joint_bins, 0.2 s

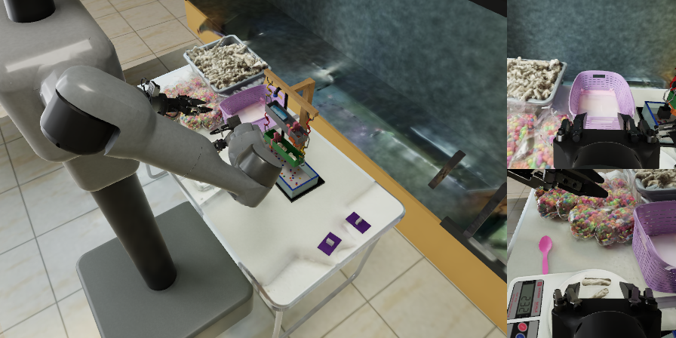R joints -16 71 -63 65 35 -9 -25, 409 162 54, 3 71 -71, 100 -4 0, 68. L joints 82 -42 1 -107 -44 -7 -32, 410 251 175, 90 -4 -43, -1 -100 8, 53. Camera -15 -706 1059, 35 53 -77, 83 -55 0

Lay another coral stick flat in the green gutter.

127 133 128 122 128 130 128 194 128 128 128 128 128 128 128 152
